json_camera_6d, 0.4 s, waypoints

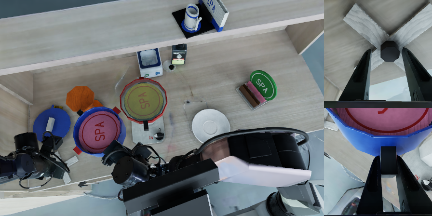R -119 124 602, -58 -30 76, 66 -72 22, 16. L -370 213 747, 1 26 97, 98 21 -6, 37. Camera 792, 0 -36 -93
{"right": {"position": [-0.119, 0.124, 0.602], "rotation": [-0.478, -0.625, -0.617, 0.658, -0.720, 0.220], "gripper": 0.016}, "left": {"position": [-0.370, 0.213, 0.747], "rotation": [0.221, -0.942, 0.253, 0.975, 0.212, -0.063], "gripper": 0.037}}

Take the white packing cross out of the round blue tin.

{"right": {"position": [-0.145, 0.078, 0.573], "rotation": [-0.411, -0.647, -0.642, 0.683, -0.685, 0.252], "gripper": 0.000}, "left": {"position": [-0.369, 0.204, 0.714], "rotation": [0.220, -0.941, 0.255, 0.975, 0.209, -0.071], "gripper": 0.038}}
